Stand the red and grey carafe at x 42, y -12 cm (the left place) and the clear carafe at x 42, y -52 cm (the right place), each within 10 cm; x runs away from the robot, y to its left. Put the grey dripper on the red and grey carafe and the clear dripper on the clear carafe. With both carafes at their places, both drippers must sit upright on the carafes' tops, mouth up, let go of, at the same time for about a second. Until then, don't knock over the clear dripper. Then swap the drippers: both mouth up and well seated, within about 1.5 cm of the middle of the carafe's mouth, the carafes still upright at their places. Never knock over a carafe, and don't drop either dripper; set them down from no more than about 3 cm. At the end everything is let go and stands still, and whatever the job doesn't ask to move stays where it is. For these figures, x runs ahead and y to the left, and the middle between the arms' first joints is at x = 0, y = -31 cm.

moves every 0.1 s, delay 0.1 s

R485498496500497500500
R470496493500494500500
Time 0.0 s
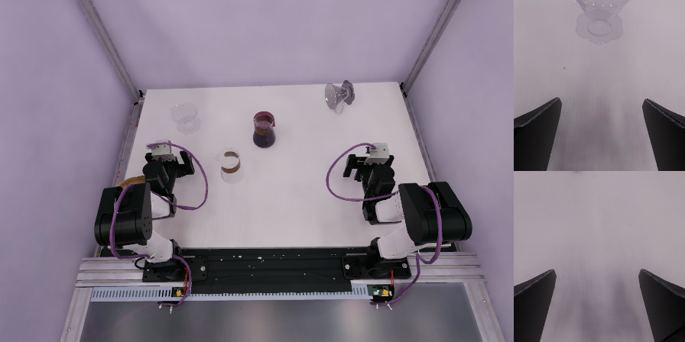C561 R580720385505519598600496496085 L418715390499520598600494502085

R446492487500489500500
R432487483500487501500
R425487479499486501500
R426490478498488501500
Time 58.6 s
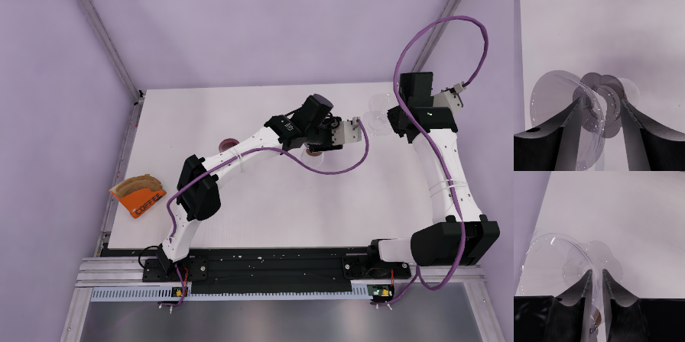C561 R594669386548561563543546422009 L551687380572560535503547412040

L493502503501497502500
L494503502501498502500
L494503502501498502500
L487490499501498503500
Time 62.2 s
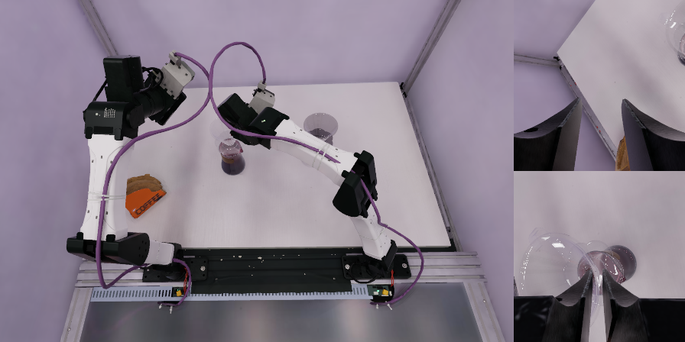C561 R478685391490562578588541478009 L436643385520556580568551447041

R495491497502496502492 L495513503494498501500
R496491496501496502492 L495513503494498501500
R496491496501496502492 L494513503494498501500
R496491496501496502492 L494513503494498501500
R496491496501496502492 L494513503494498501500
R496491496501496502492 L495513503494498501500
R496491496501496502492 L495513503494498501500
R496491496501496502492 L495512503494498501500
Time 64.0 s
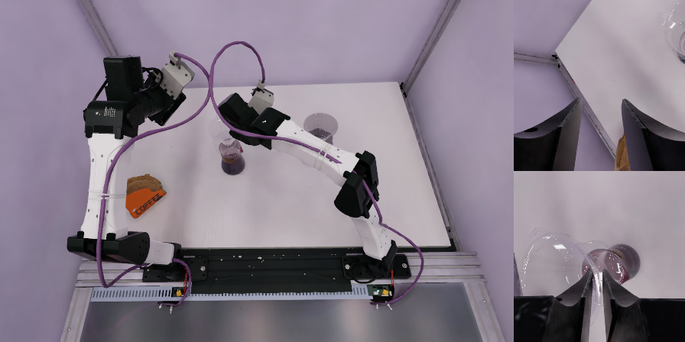C561 R476683390487561578588543481009 L435644385520557579568551447041

R500498499 L497509503496499500500
L497509503496499500500
L497509502496499500500
L498507501497499500500
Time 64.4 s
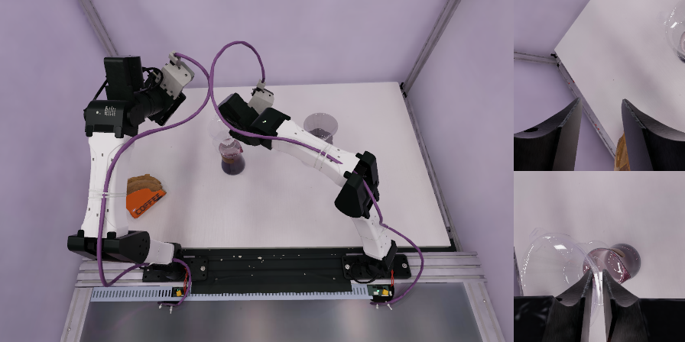C561 R476683390487561578588543481009 L435645386519559578568549446041

L499503500
hold
hold
hold
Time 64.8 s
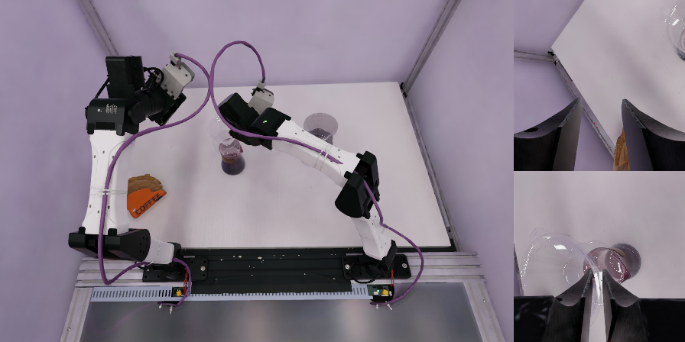C561 R476683390486561578588544481009 L435646386519560578568549446041

hold
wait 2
R501507500
R502514499
R502517499501500500492
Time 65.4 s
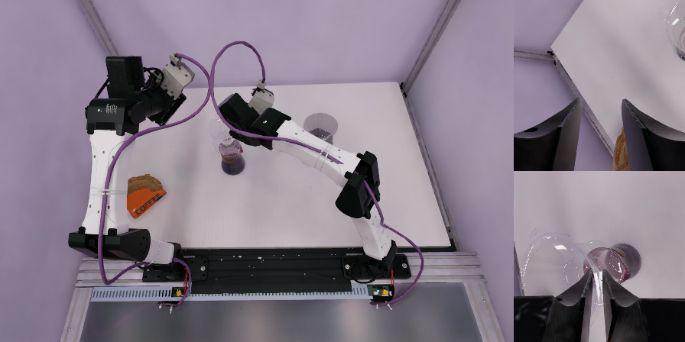C561 R477684390486561578588543481009 L434646386519560577568549445041

R500514501
R498507503502500502492
R497502504503500502492
R497501503
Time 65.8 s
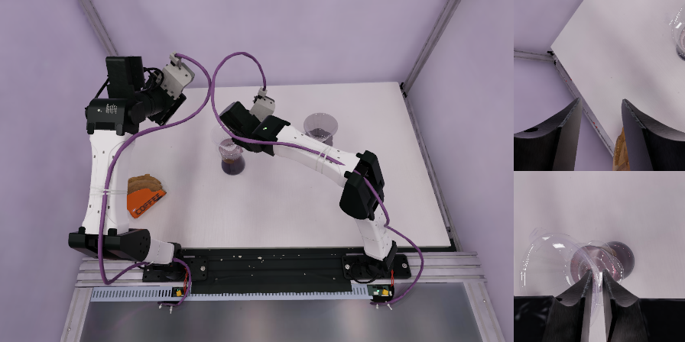C561 R477690389487561578588543481009 L434646386519560577568549445041

R499502502
R499502502501500501534
R500502501501500500534
R500501501500500499529
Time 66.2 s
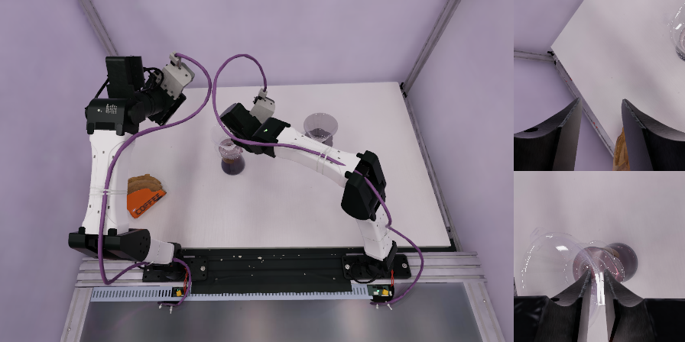C561 R477689390485560579587545482040 L434646386519560578568549446041

R501503501
R502504500
R502504500
R502504500
R503492494
R504481488
R506462479
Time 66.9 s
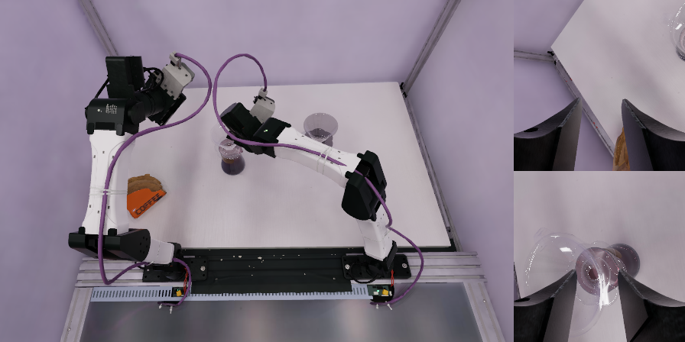C561 R476689389485560579588545482042 L434646386519560578568549446041

R509444474
R527436483502495500500
R546440495503490499500
R563451509504484497500
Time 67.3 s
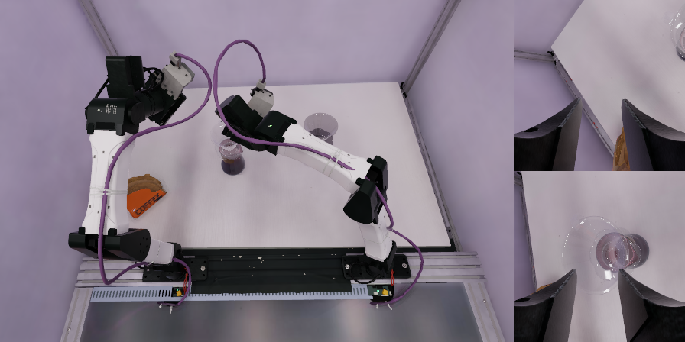C561 R478669382477556579586549490042 L434646386519560578568549446041

R567459521505479497500
R556472525505476496500
R541481522504474496500
R522490515503475496500
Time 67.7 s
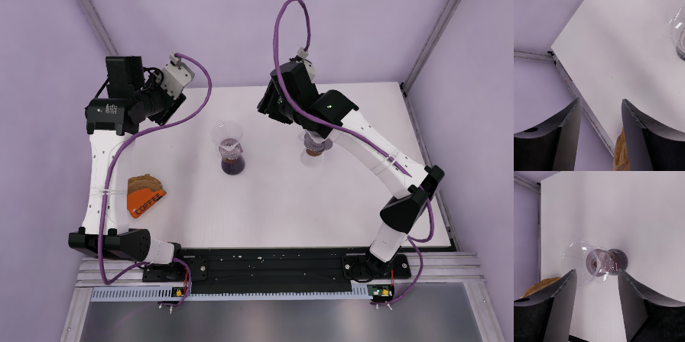C561 R499653389468550580586551503042 L434646386519560578568549446041

R511496509501477497500
R504496504501482498500
R503493503501486499500
R503491503502489500500
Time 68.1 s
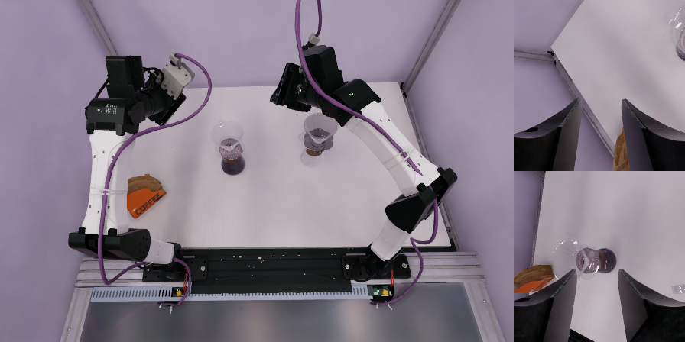C561 R505652392456550574586548518042 L434646386519560578568549446041

R505490504501492500500
R504495504500495500500
R502497503500496500500
R500501502
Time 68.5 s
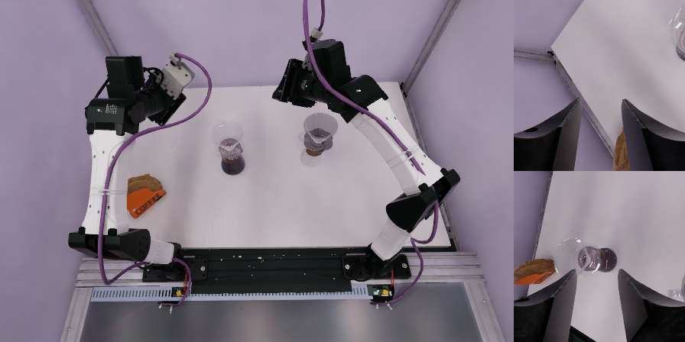C561 R506649393451548572584549525042 L434646386519560578568549446041

R501502503
R501502503
R502502504
R502502504
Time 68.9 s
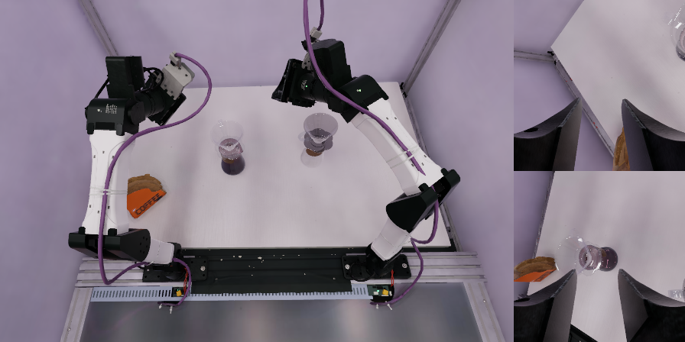C561 R506648392449548572583548526042 L434646386519560578568549446041

R502502504
R502502504
R502502504
R502502504
R500503503
R499505502
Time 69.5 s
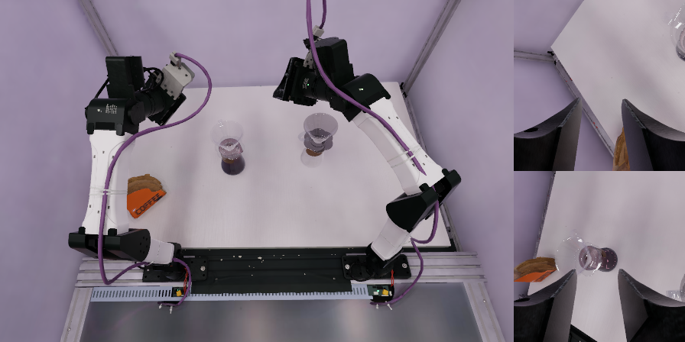C561 R507647393449547572583549527042 L434646386519560578568549446041

R498508502
R498508502
R498507502
R498507502
R498507502
R498507502
R498507502
R498507502
R498507502
R498506502
R498506502
R498504502
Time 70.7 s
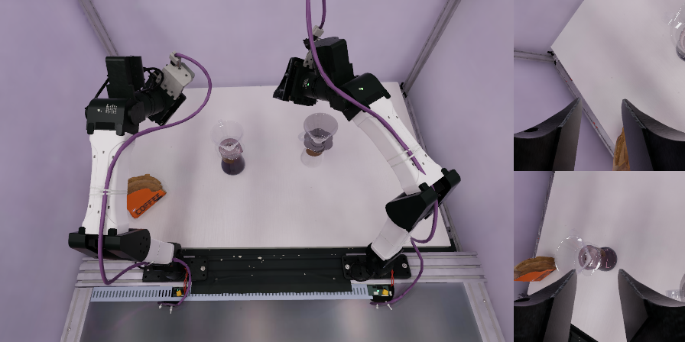C561 R507648393449548571583549527042 L434646386519560578568549446041

R499503502
R499503502
R499503501
R499503502
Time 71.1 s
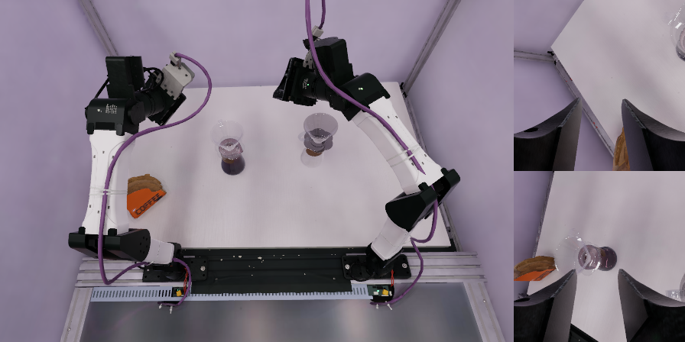C561 R506648393449548571583549527042 L434646386519560578568549446041

R499503502
R499503501
R499503502
R499503502
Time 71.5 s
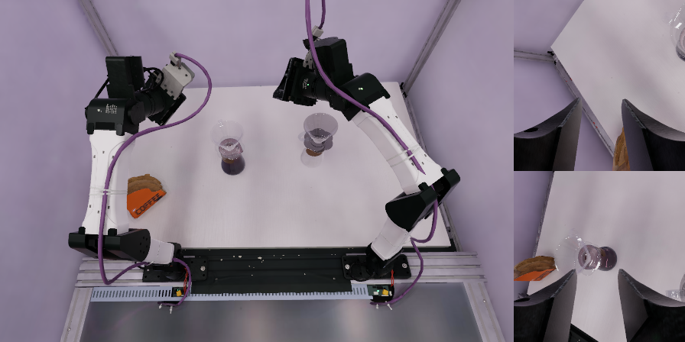C561 R506648393449548571583549527042 L434646386519560578568549446041

R499503501
R499503502
R499503502
R499503502
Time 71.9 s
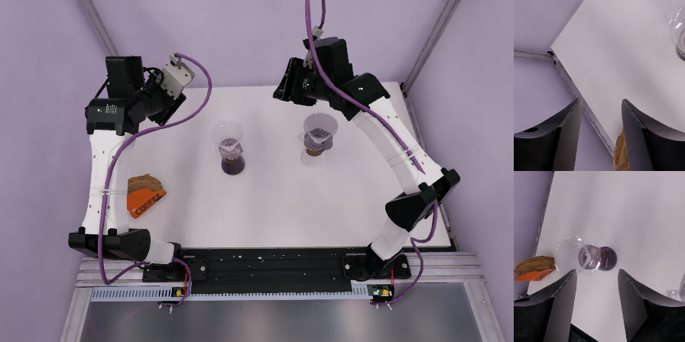C561 R506648393449548571583549527042 L434646386519560578568549446041

done
